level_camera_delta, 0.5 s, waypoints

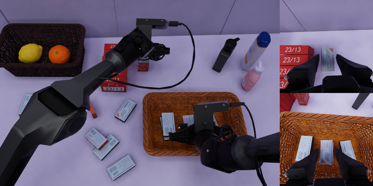R 157 646 231, -6 81 58, 99 0 10, 51. L 14 622 492, 2 85 52, 100 0 -4, 53. Camera 685, 0 88 47, 100 0 0

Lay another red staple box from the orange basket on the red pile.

R499500503501500500482 L416426447486526503501
